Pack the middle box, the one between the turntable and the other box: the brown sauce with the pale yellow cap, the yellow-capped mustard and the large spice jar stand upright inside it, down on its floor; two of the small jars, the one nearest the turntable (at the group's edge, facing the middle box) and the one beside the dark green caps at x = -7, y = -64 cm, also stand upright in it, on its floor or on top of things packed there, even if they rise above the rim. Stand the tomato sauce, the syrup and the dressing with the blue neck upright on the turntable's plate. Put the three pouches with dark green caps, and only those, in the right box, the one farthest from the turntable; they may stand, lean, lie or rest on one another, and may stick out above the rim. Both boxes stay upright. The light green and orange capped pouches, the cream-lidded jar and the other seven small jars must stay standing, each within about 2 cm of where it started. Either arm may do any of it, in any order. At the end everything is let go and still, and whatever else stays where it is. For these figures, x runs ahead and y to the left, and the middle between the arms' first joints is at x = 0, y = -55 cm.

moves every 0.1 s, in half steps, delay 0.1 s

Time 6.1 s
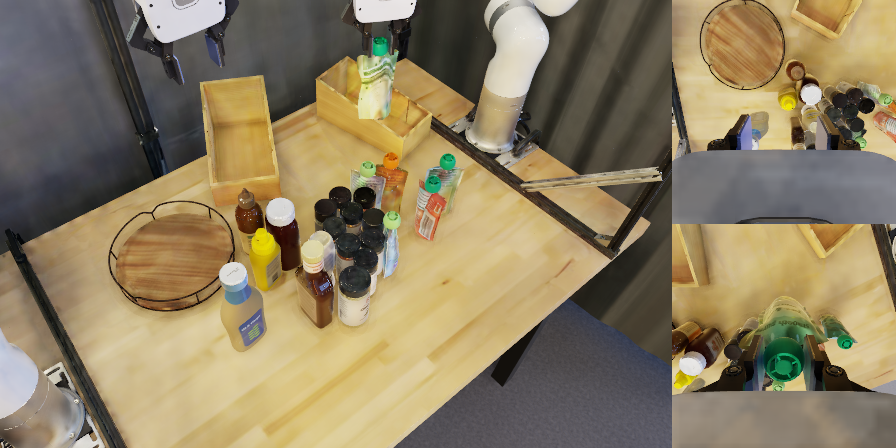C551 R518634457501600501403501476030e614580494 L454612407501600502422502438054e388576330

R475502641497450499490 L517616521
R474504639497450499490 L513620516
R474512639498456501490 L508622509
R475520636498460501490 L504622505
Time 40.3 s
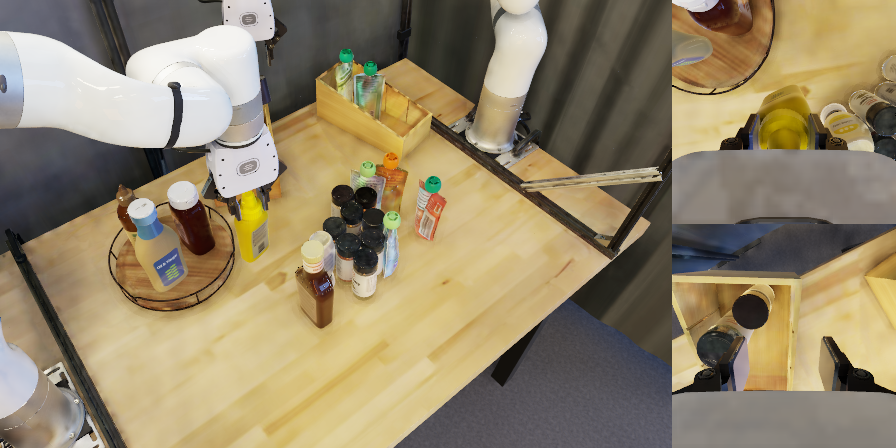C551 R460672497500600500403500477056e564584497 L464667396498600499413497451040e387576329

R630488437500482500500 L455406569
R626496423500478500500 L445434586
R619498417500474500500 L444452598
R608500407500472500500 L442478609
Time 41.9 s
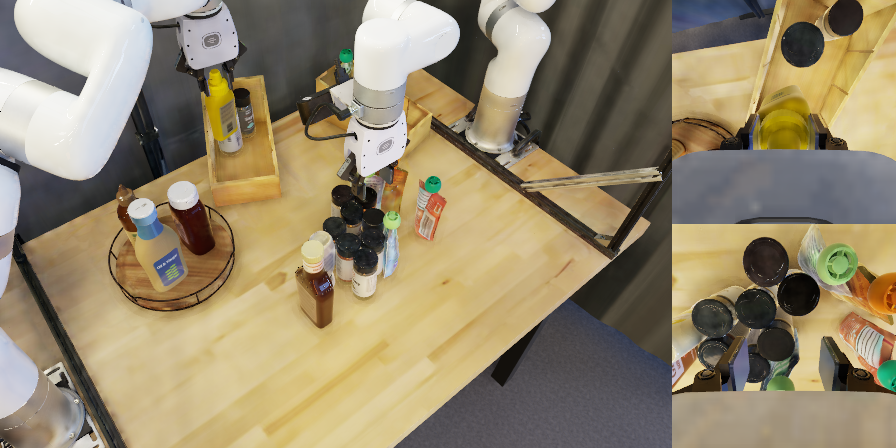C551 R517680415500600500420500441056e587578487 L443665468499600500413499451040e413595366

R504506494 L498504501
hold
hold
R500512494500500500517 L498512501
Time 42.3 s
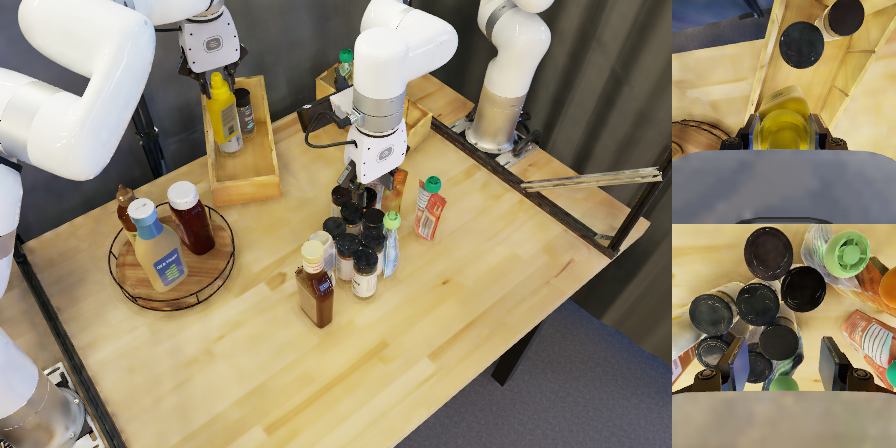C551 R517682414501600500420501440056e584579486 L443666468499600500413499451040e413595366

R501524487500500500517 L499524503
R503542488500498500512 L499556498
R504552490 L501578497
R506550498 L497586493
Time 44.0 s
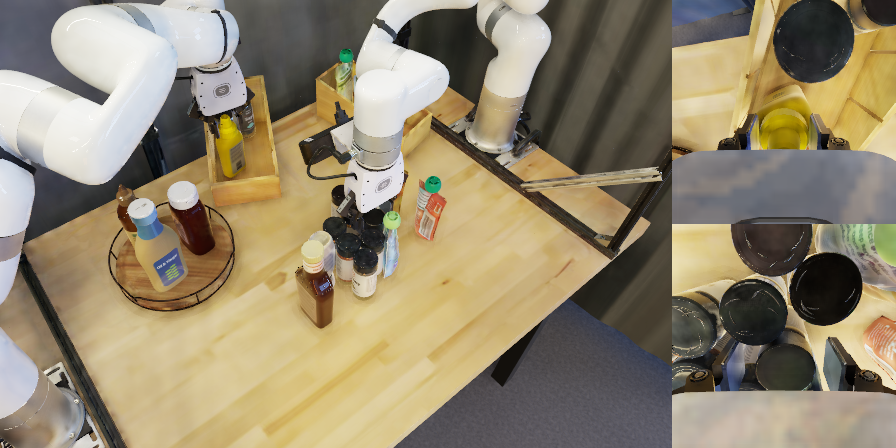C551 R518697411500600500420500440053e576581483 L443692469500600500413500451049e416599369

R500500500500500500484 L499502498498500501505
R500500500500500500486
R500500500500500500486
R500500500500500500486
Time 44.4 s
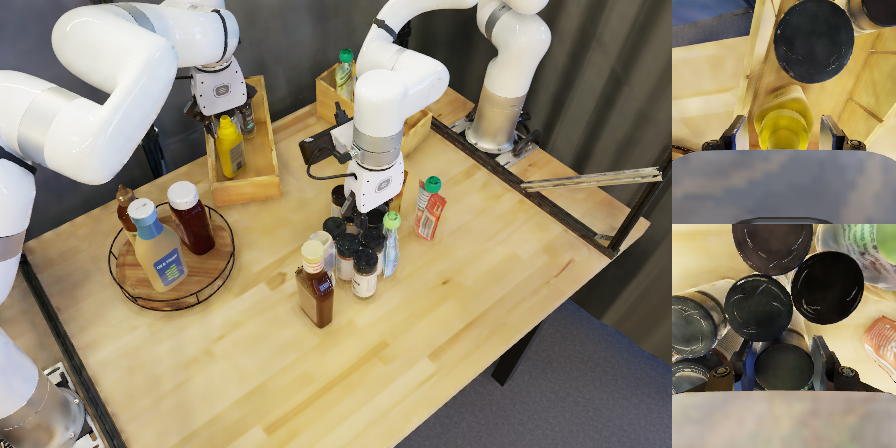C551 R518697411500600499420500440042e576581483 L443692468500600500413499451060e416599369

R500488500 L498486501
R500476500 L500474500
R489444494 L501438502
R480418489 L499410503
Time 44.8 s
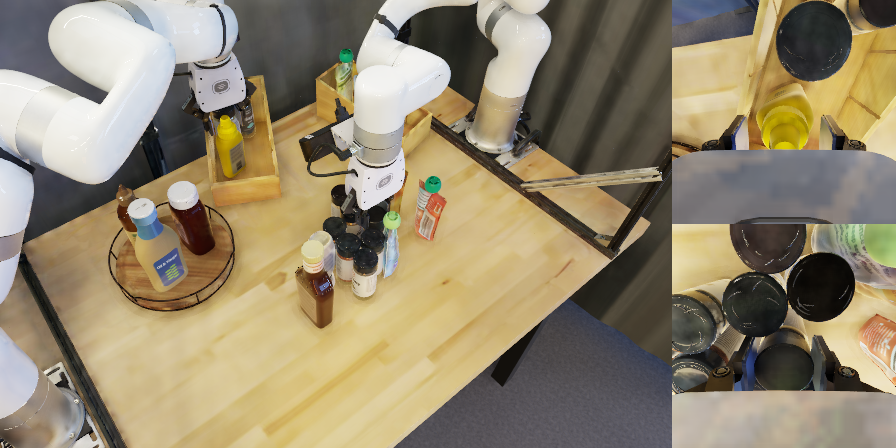C551 R518694412501600500420501440042e578580484 L442688468499600498413499451060e415598368

R479384487 L498388494
R487366490 L496384480
R486366497 L493398448
R486378504 L490416426
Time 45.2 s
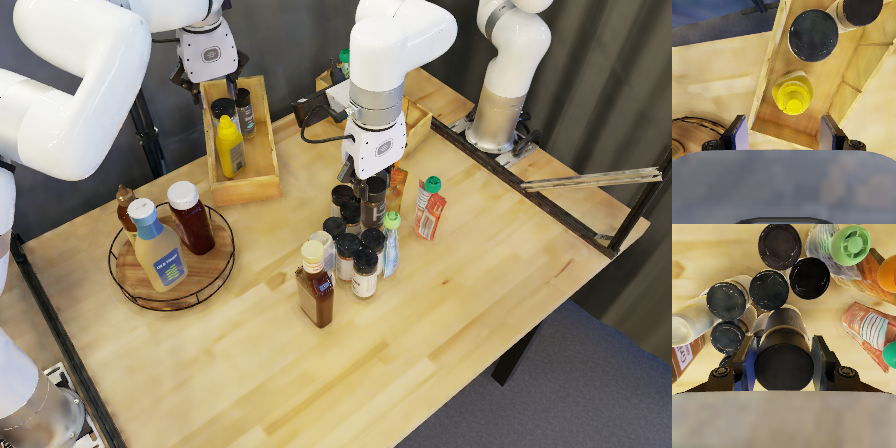C551 R516672411502600501420502439042e584579486 L441668464499600499413499451060e411592362

R477404533499504503490 L488446394
R469424561497508503490 L489464381
R452454596499534503490 L498484371
R442470616501558502490 L506492371
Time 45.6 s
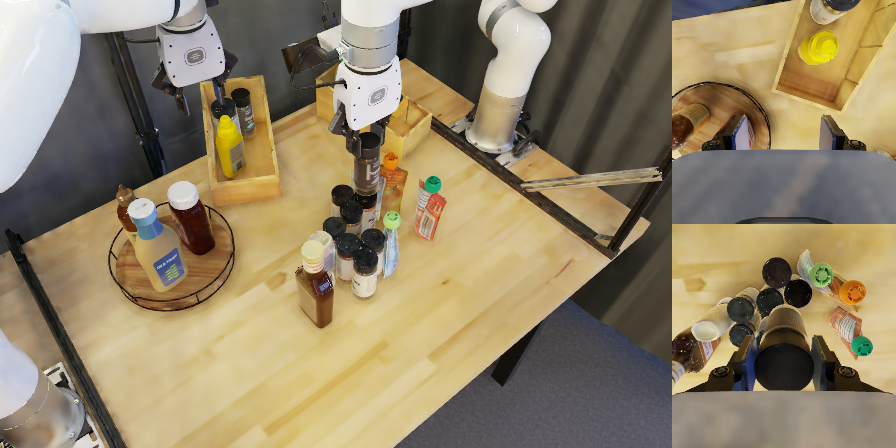C551 R512655420501600500417501445042e590578489 L440657443499600500413499450060e400581345

R439488617500576500490 L521498370
R437494607498590501490 L531498374
R436498596500592500490 L544498379
R435498588500592500490 L555498383
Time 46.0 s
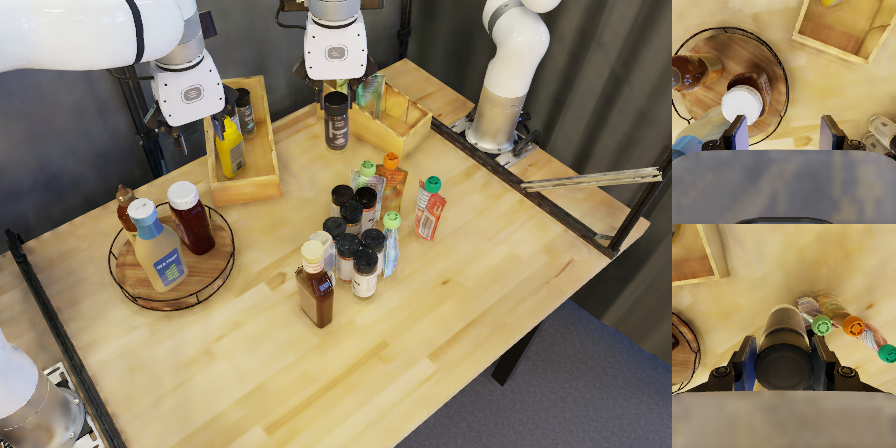C551 R499652443501600500400501502042e592578491 L444657418499600500414499449060e386577331

R429500580500590500490 L569500391
R423500580500592500490 L576500396
R412502580500590500490 L587502407
R402502582500586500490 L592504415
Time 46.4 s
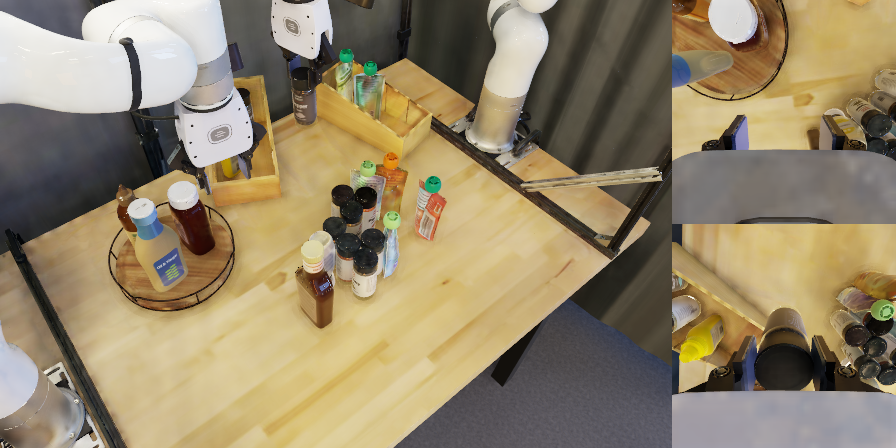C551 R484653461501600500426501567042e584579492 L459657396500600499414500449060e381576326

R392516578500566500490 L599512426
R386528574500546500490 L604516432
R407550557500524500490 L596524444
R427564542500506500490 L587530454
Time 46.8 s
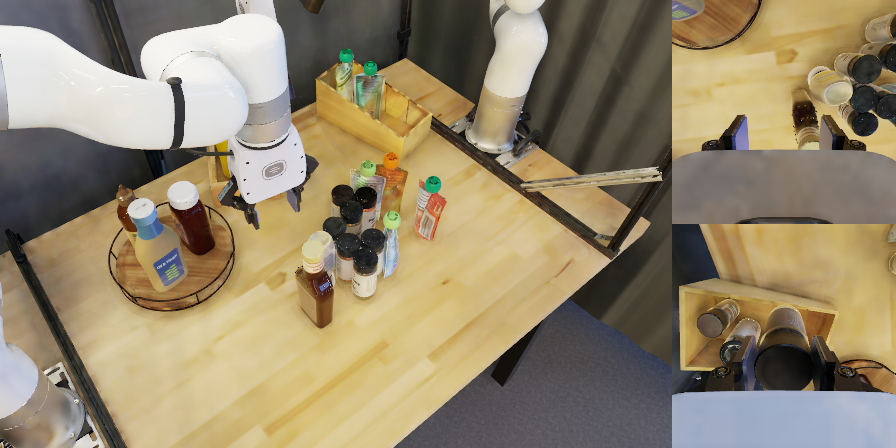C551 R463657476500600500461500592042e567582494 L479659381500600499413500450060e388576328

R463558520 L557528471
R484546509 L532524484
R494520502 L514512496
R501506502 L503504497
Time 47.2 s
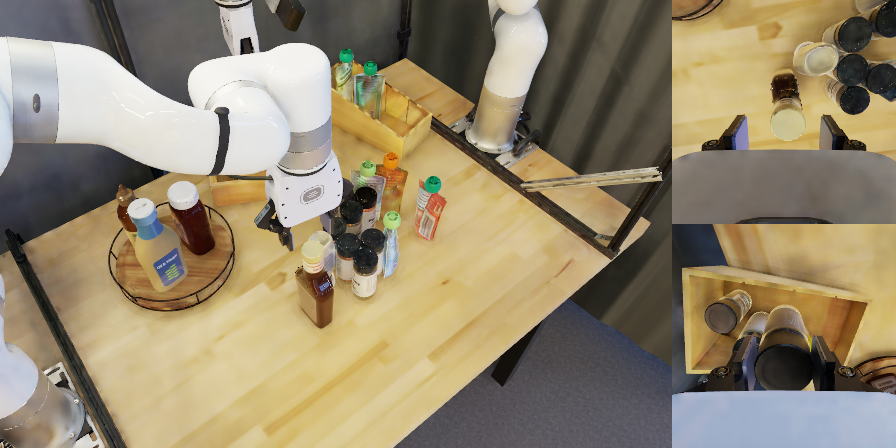C551 R455668480501600500463500593042e559586495 L490664376500600499413500451060e396577330

hold
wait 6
R498514501 L506508498
R498528501 L509518496
R503564501 L506536498
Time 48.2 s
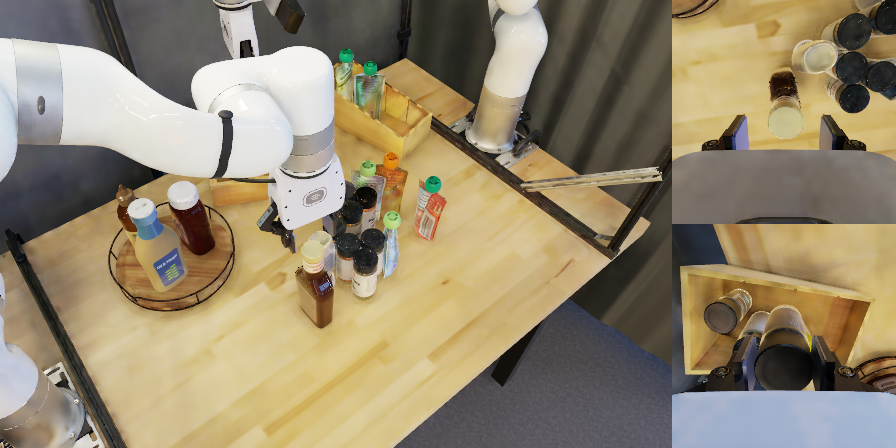C551 R455669480500600500463500593042e559586495 L491665376500600500413500451060e397577330

R504588498 L500550500501500502500
R511596500 L497548497
R509588501 L497540497
R507570501 L497526499
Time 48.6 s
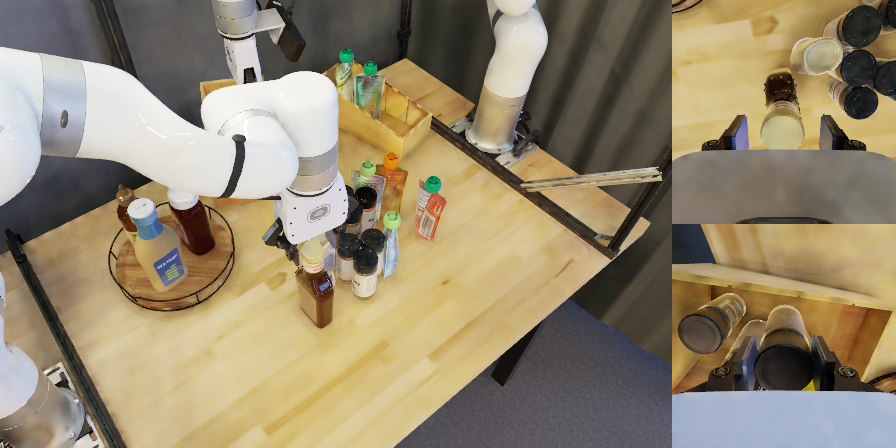C551 R454685480500600500463500593042e556588495 L492673376500600500413500451060e399578331

R507558501 L496518500
R504538500 L498508501
R504526500
R502512499
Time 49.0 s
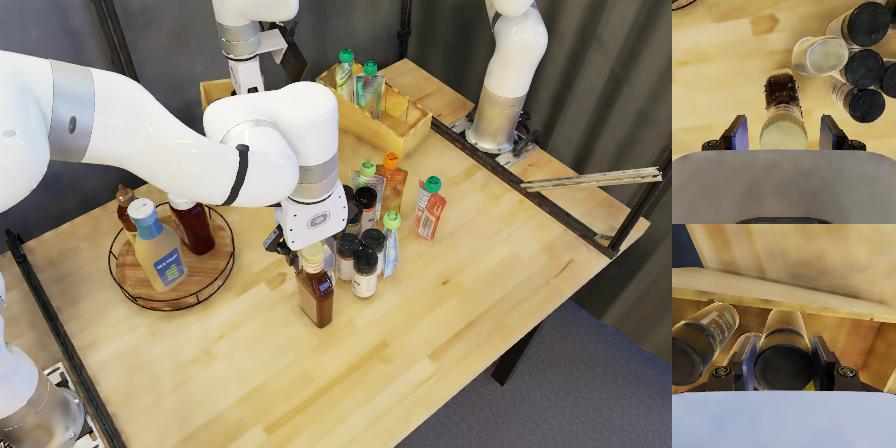C551 R455695480500600500463500593042e553590495 L491676375499600500413500451060e400578331

R502506499
hold
hold
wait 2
R500500500501500502522 L500500500500500500460
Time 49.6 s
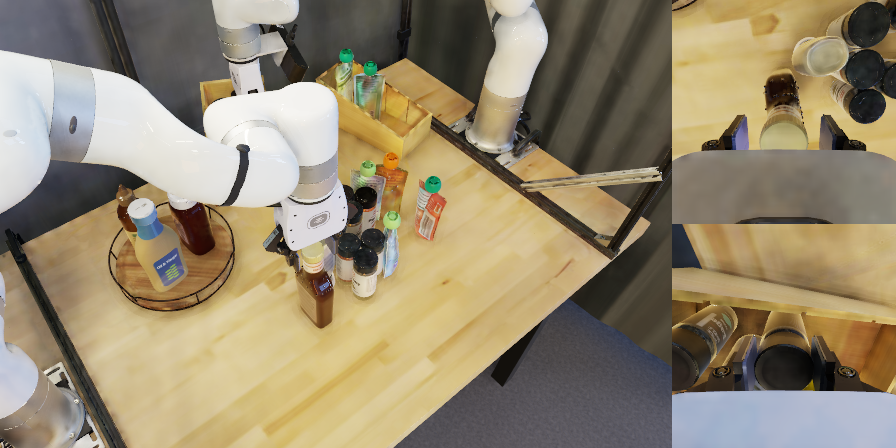C551 R455696480501600500463500593042e552590495 L491676375499600500413499451060e400578331

R500500500501500502522 L500500500500500500460
R503500501500500500517 L500500500500500500471
R501500502500500500505 L500500500500500500485
L500500500500500500485
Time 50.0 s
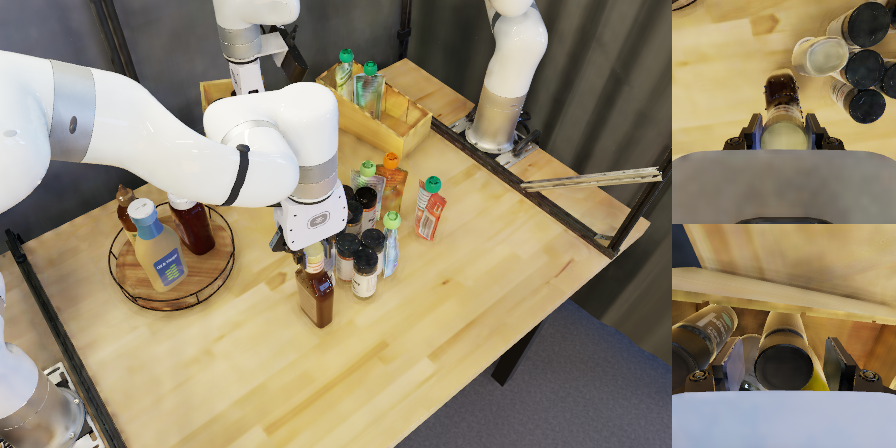C551 R455696480500600500463500593062e553590494 L491676375499600500413499451035e400578331

L500500500500500500485
hold
R500488500 L500488500
R500478500 L500476500
R499450498 L503444501
R501430497 L506416504
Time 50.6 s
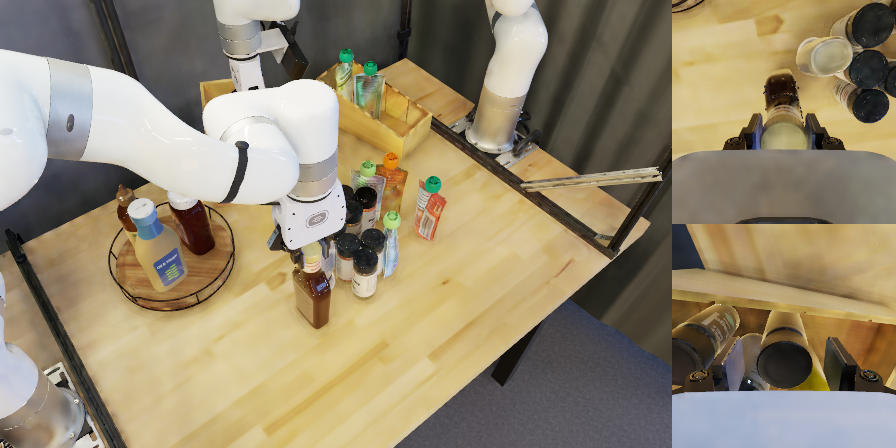C551 R456693480501600500463500593063e554589494 L490674375498600499413497451035e399578331

R512422486 L510384504
R527428478 L510366502
R557438461500494500500 L513360505504500494490
R578446448498488501500 L511366506504500494490
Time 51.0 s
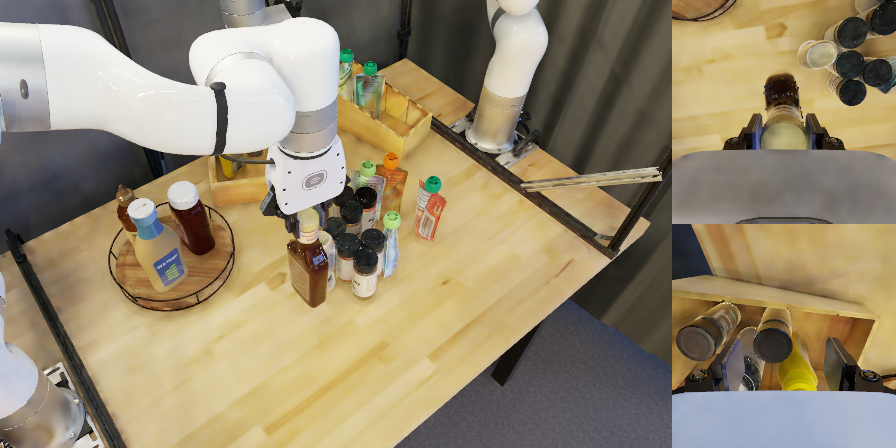C551 R461678477501600500462500593063e562585494 L490652375497600499413497450036e396577330

R592462440498476501500 L505396511
R597472442500466500500 L500422522
R600484438500458500500 L478452555501494497490
R598488439501454502500 L463466583501488497490
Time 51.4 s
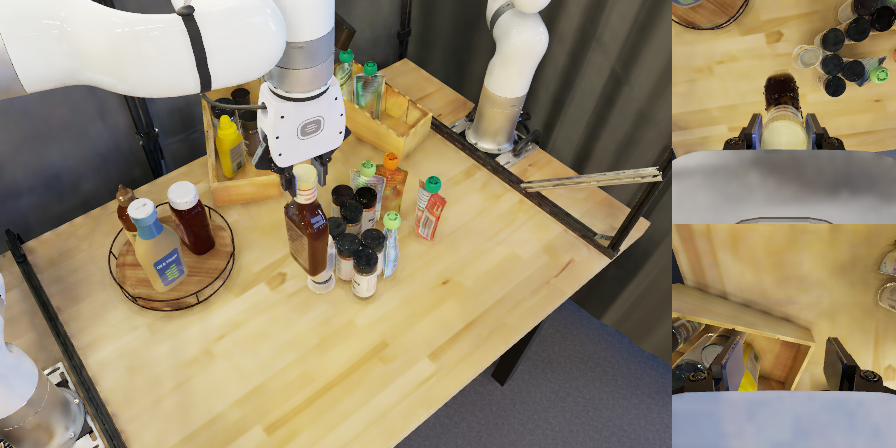C551 R479671466500600499444501583063e578579493 L489634378499600500413499451036e396577331

R601494440501450502500 L447482607500466500490
R601496440500448500500 L442490616502450499490
R599498441502450499500 L438494622502436499490
R599498441500452500500 L438494622501426497490
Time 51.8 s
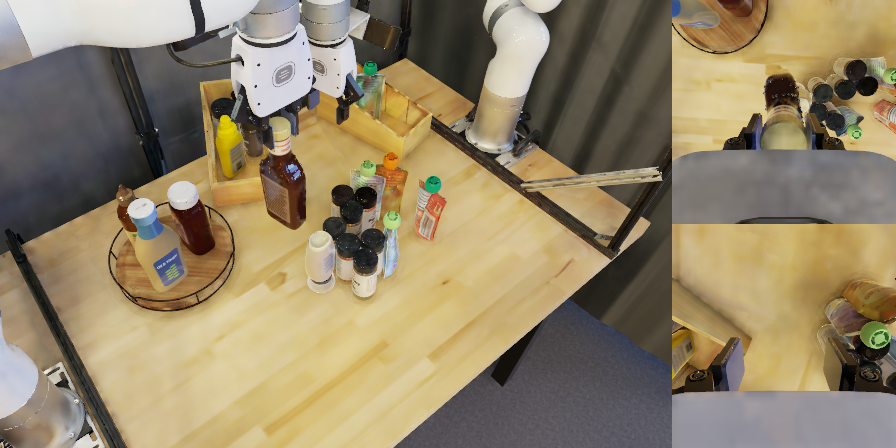C551 R499670453500600500418500557063e594578493 L478631400499600500431499428036e398578334

R599500441500458500500 L438498622502424499490
R598500444501466502500 L438502622502422499490
R599500441501476502500 L441512618502428499490
R599500441500484500500 L438520620501436502490
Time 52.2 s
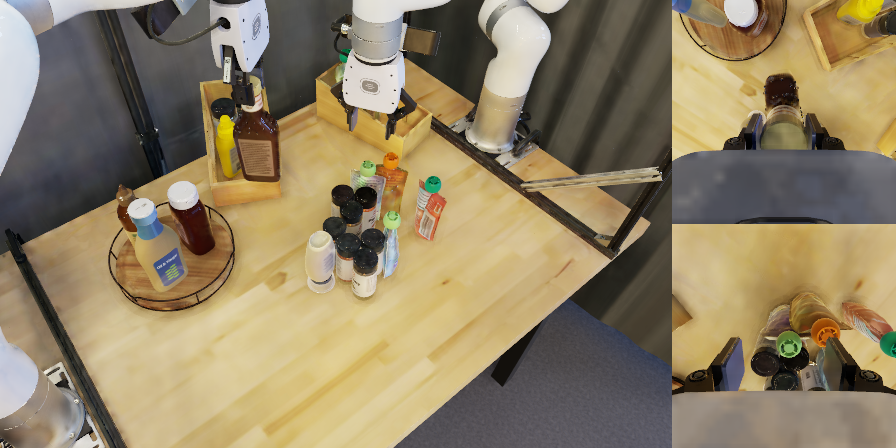C551 R520669440500600499405500532063e607579496 L466632424500600500481500402036e402580342

R597510442502492499500 L442538614501454502490
R596518444 L445552612503470501490
R580532453 L456570586500484500490
R563540465 L464580565
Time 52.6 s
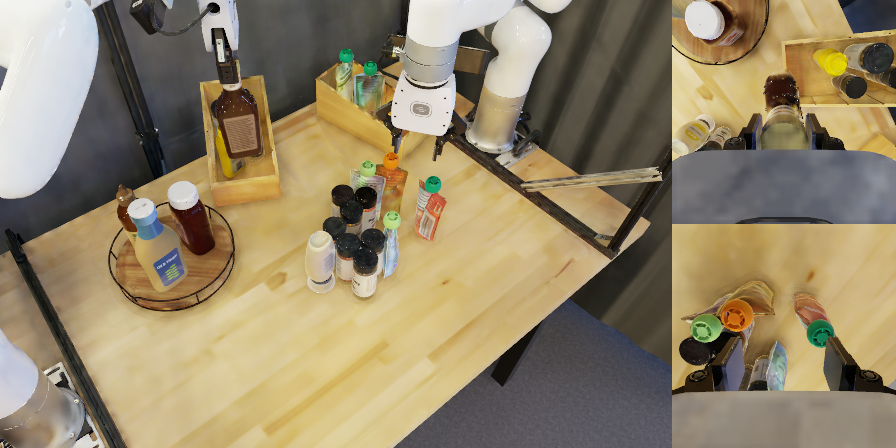C551 R539672428500600499404501528063e614580498 L454641447500600500511500401036e408585352

R540538481 L481564532
R520530491 L491544515
R510516498 L500516504
R506506500
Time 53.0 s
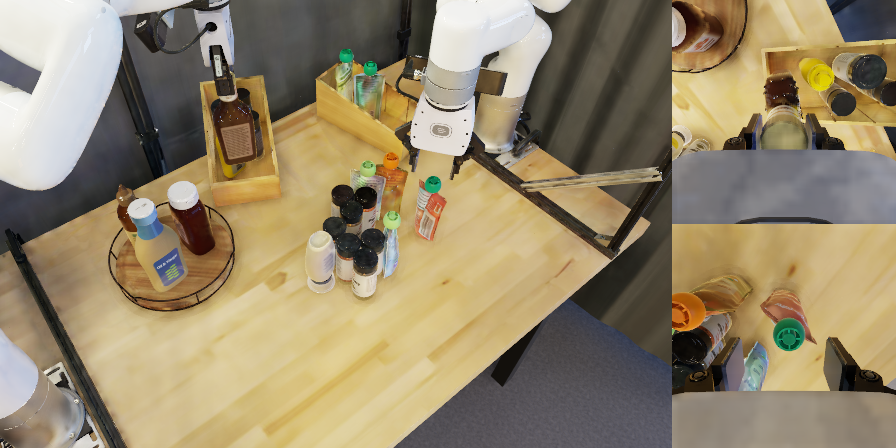C551 R546678424500600500404500527063e615581498 L450653454499600499513499401036e410588356

L501496502
L501494502
L501494502
L501494502
hold
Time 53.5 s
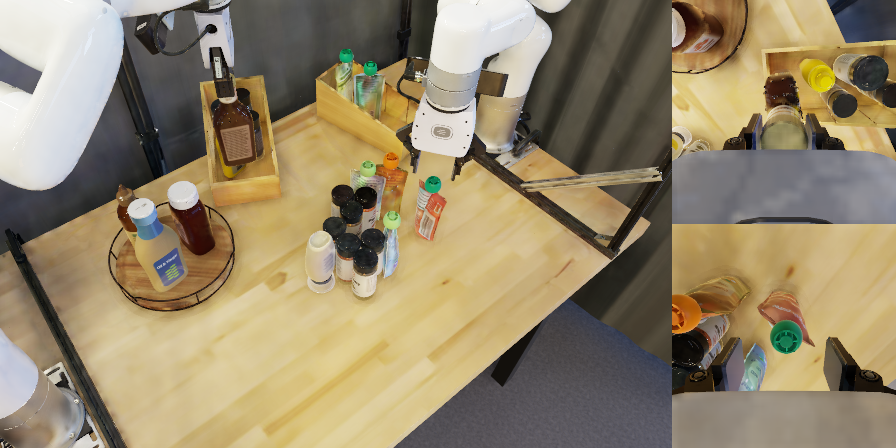C551 R546679424500600500404500527063e615581498 L450653454499600499513499401036e410588356

hold
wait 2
R502508499500500500491 L499518503
R502516499500500500491 L500534504
R503530501500500500493 L497566499
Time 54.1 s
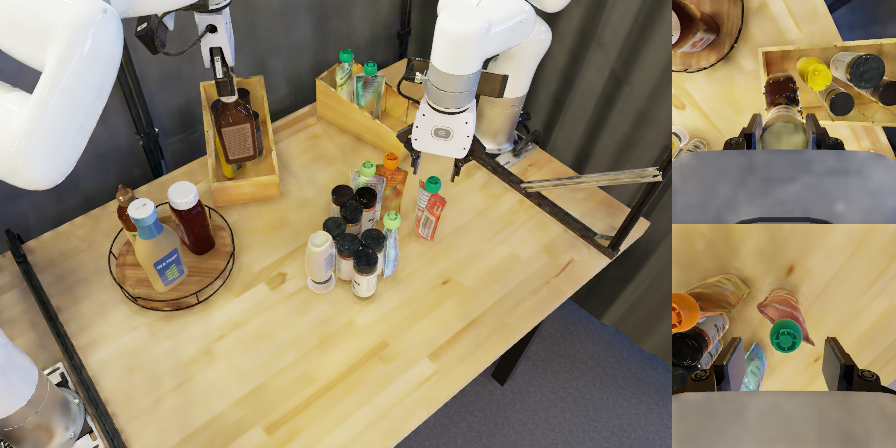C551 R546679424500600500404500527058e615581498 L450655455500600500513500401036e410588356

R503540501 L499588498
R504540505 L499586492
R502532506 L499570492
R502520504 L500546494
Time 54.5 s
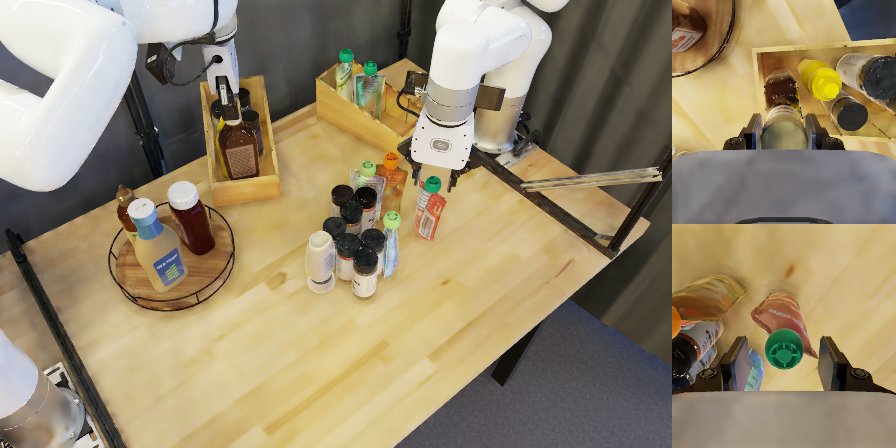C551 R546686424500600500404500527054e613580497 L450669455500600500513500401036e411588356

R501514502 L500530494
R500506500 L501514497
L501506497
hold
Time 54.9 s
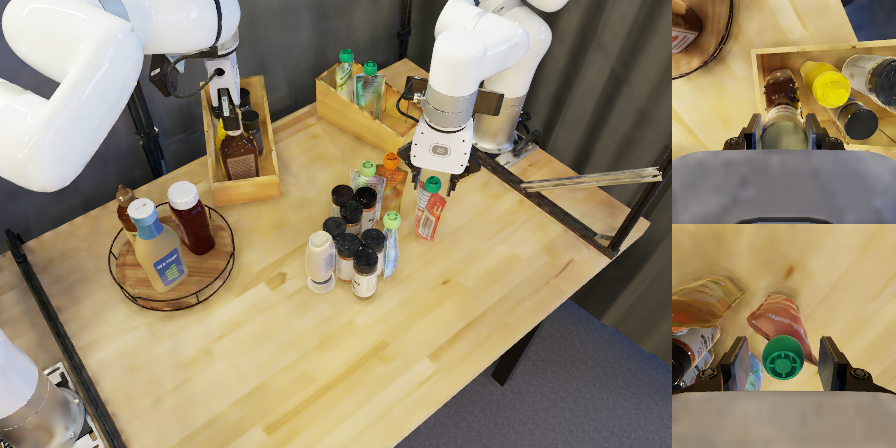C551 R547689424500600500404500527054e612580496 L450674455500600500513500401036e411589357

hold
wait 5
R498500501500500500460 L500502500500500500521
R498500501500500500460 L500502500500500500521
R500500500500500500470 L500500500500500500517
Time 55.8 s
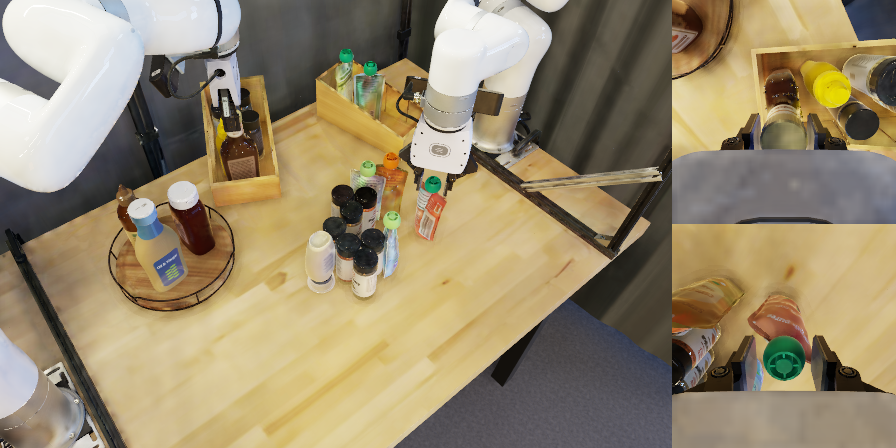C551 R547689424500600500404500527037e612580496 L450674455500600500513500401045e411589357

R500500500500500500484 L500502500500500500505
R500500500500500500484
R500500500500500500484
hold
R500490500 L500490500
R500478500 L500480500
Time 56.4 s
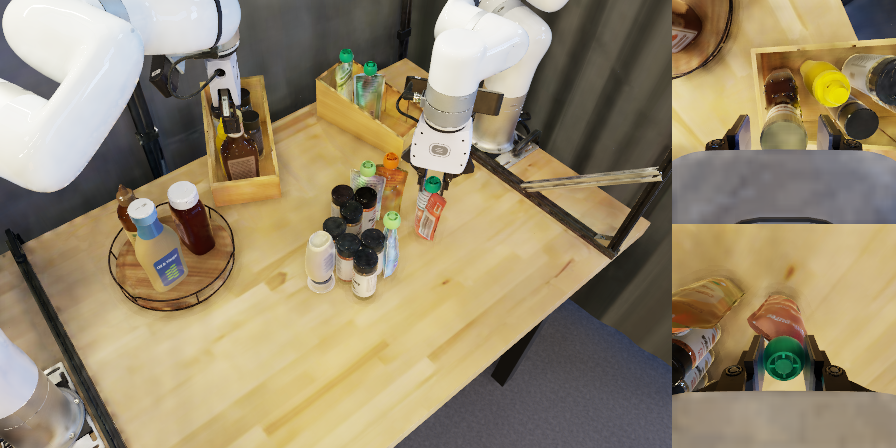C551 R547688424500600500404500527030e612580496 L450674454500600500513500401056e411589357

R497448497 L501454502
R497424497 L499434503
R495404498 L493422499
R499398503 L482424494
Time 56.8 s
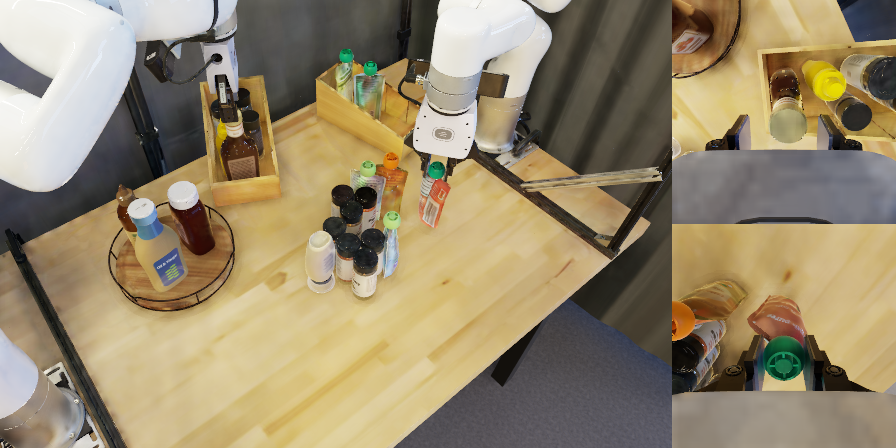C551 R547678425502600501404501527030e617581499 L450665454499600499512499401056e410587355

R507408532 L463436479
R514424559 L447448468
R517446593 L426468449
R518464614 L416482440
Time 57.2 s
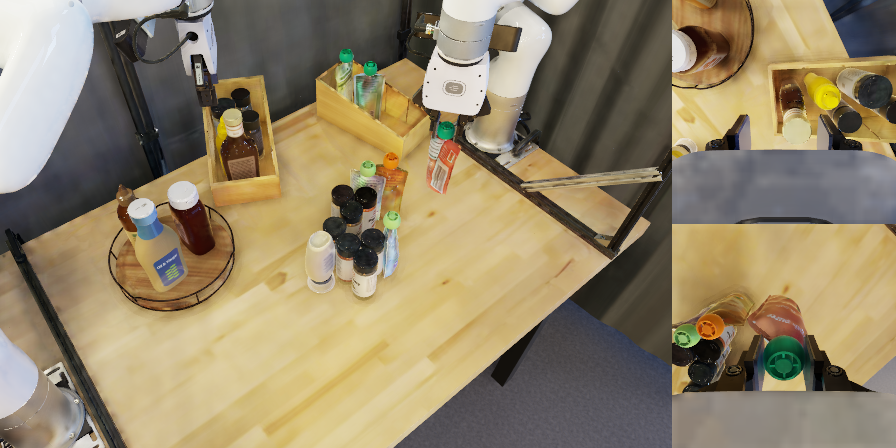C551 R550661435501600501404501526030e628587505 L441653448499600500512500401056e403583349

R510480626 L411492433
R502490627 L412496435
R486496627 L426500442
R477498625 L438498450
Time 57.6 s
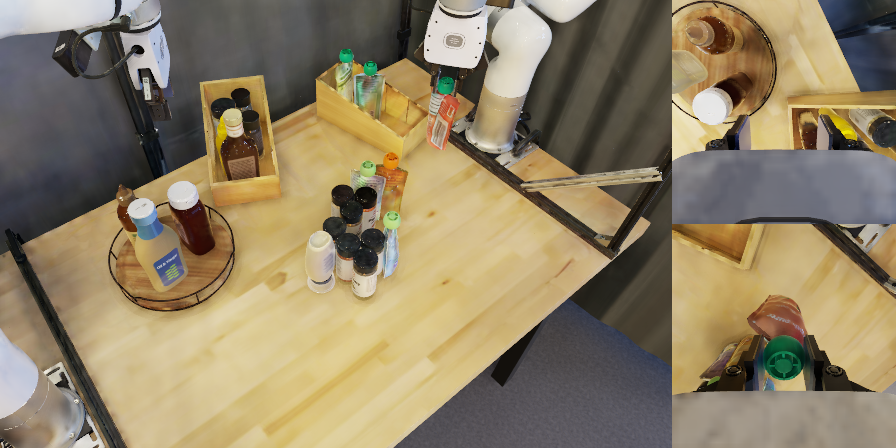C551 R551658462500600501403500526030e642597512 L424652436499600500512500401056e389577336

R464502620 L457500466
R454502617 L472498479
R453518600 L487500490
R453530583 L495500498
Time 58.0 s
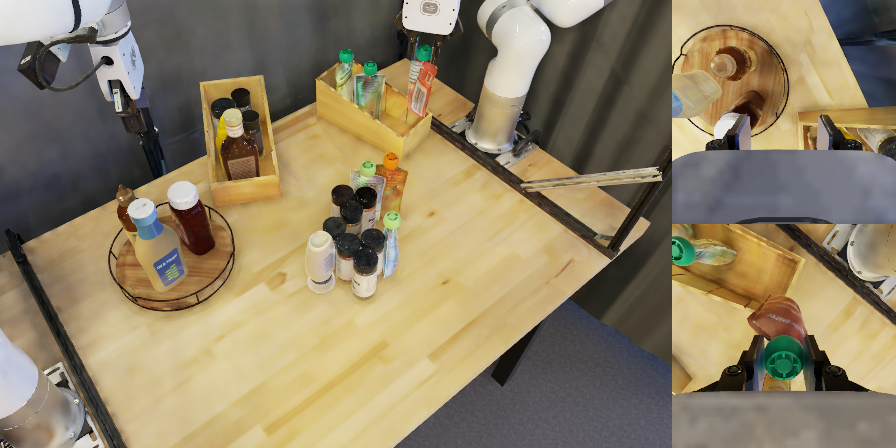C551 R543658487499600501403499526030e645600511 L416652430500600500512500401056e382576329

R472536551
R487532525
R496518510
R499506503
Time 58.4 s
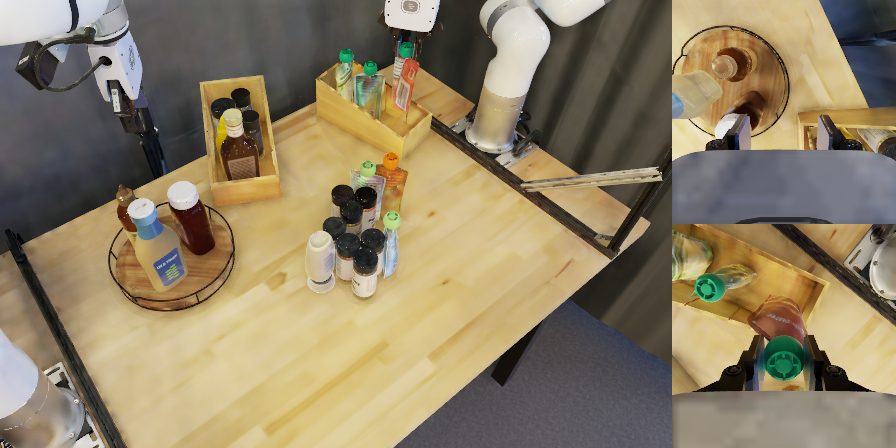C551 R537664497500600500404500527030e642597508 L416652430500600500512500401056e381576329

hold
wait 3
R498518501
R499536503
R505566502
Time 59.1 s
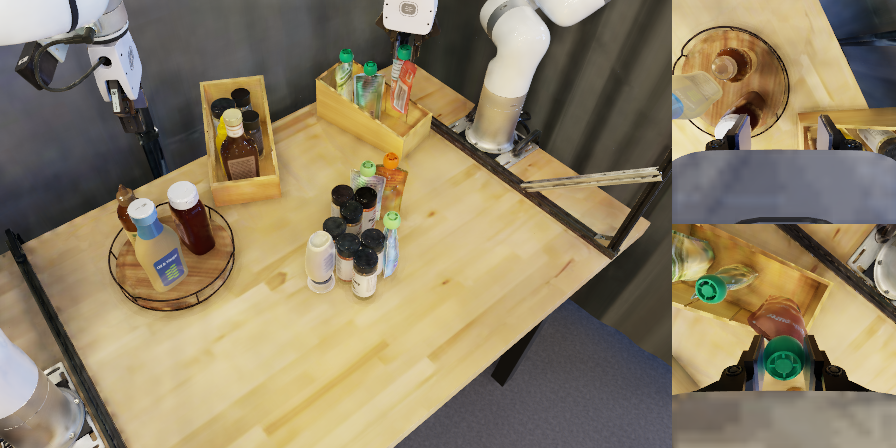C551 R537667497499600500404499527030e642596508 L415652430500600500513500401056e381576329

R504586500
R508584499
R511568500
R507544501
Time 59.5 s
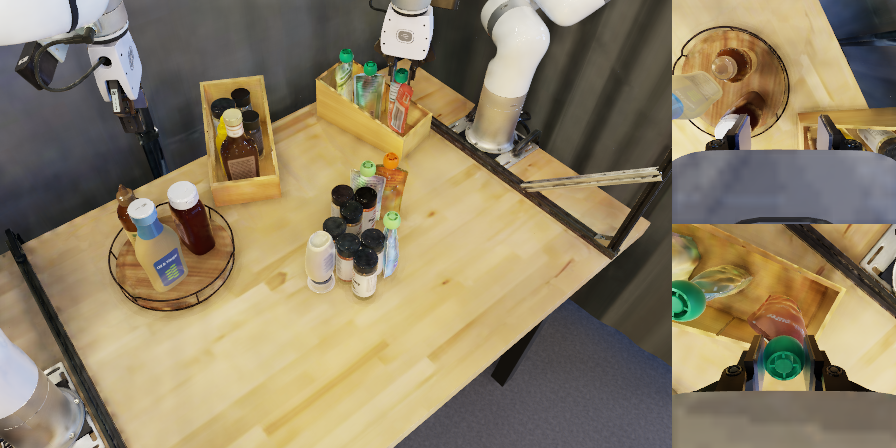C551 R536682497499600500404499527030e641595507 L415652430500600500513500401056e381576329

R506528500
R502514499
R502506499
hold
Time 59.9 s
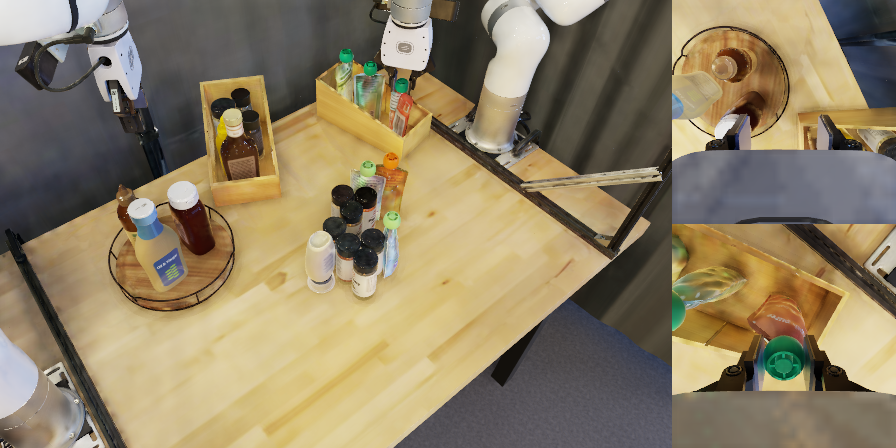C551 R537687497500600500404500527030e640594506 L415652430500600500513500401056e381576329

hold
hold
R500500500500498500520
R500500500500498500520
R500500500500500500517
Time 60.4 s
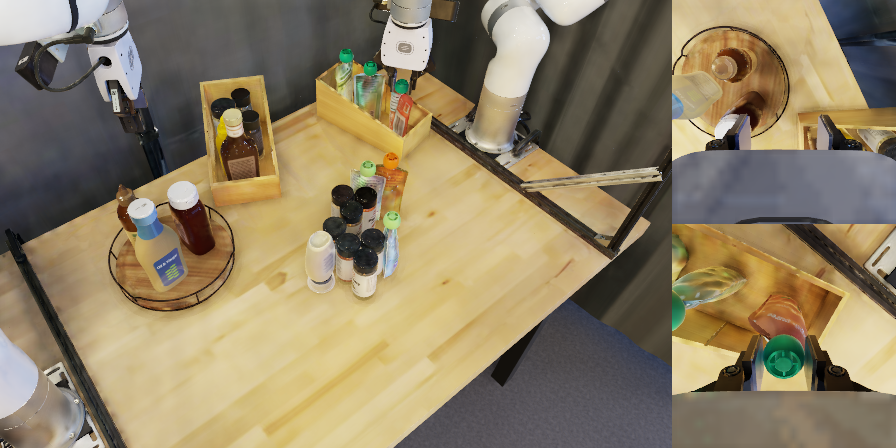C551 R537687497500600500404500527038e639594506 L415652430500600500513500401056e381576329

R500500500500500500505
hold
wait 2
R500486500
R500474500
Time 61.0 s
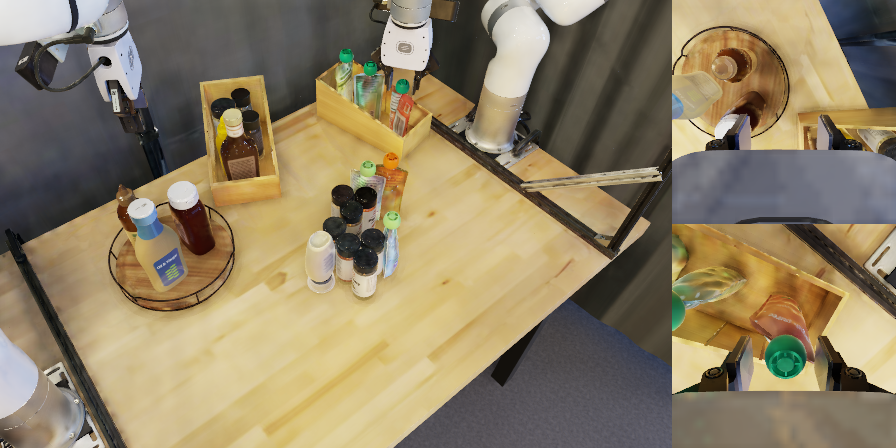C551 R537686497501600500404501527049e640594506 L415652430500600500513500401056e381576329

R496440500
R496414500
R486404504
R485412506
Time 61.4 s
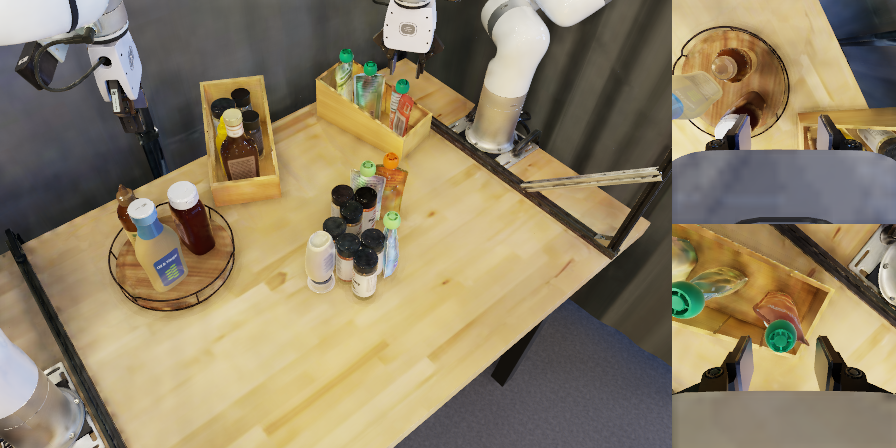C551 R538674497502600500404502527049e641596506 L415652430500600500513500401056e381576329

R485442511
R484470513
R493490509
R497496503
